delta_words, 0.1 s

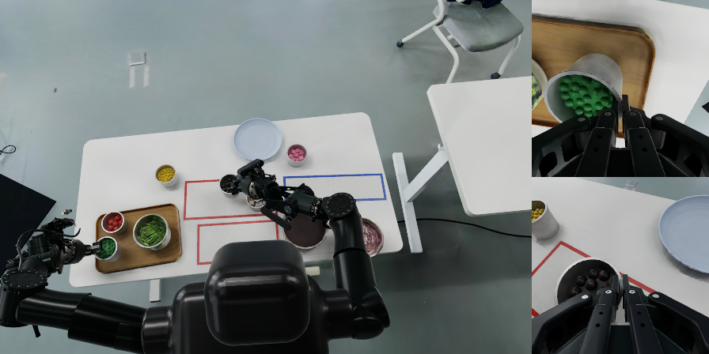R -121 1211 530, -47 70 54, 82 11 56, 7. L -595 1206 265, 6 97 22, -96 12 -25, 6. Camera 1313, -2 91 40, 100 2 0

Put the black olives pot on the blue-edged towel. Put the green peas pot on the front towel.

R right 13 up 22 away 2 tipaway 0 close 7 L right 15 up 30 away 6 tipaway 0 close 6
